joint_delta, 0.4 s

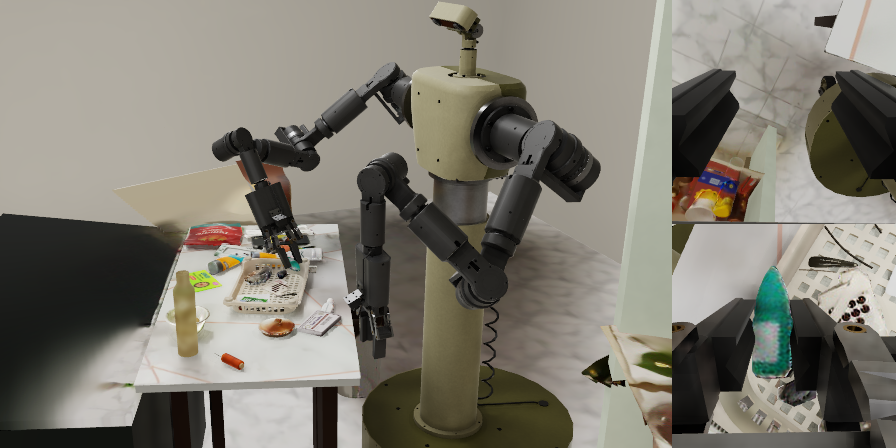R joints -41 80 62 -69 61 111 -61, 407 -126 68, -24 44 -87, 97 13 -21, 20. L joints -127 -69 119 -111 -48 129 -48, 407 407 98, -3 -3 -100, -1 -100 4, 53. Camera 952 1674 853, -33 -88 -34, -94 35 0

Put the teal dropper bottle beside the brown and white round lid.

R493553508491470448603493 L500500500500500500500502
